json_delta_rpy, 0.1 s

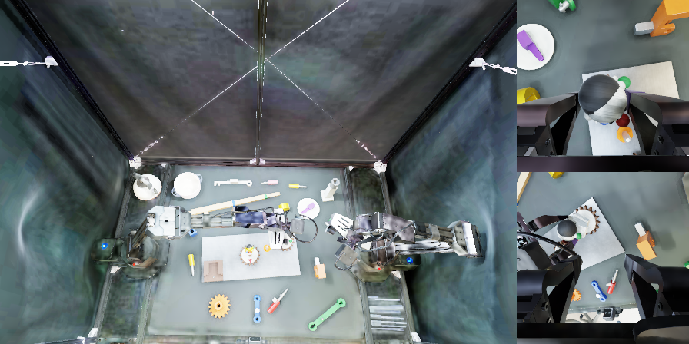R 20 -261 269, 6 35 -93, -46 -82 -34, 46. L 63 -118 105, -1 -49 -87, -100 6 -2, 43. Camera -232 12 1256, 45 -1 -90, 1 -100 2

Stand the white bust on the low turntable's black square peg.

{"right": {"grip": 0.77}, "left": {"position": {"x": 0.2, "y": -0.3, "z": -1.8}, "rotation": {"roll": 0.0, "pitch": 0.0, "yaw": 0.3}, "grip": 0.66}}
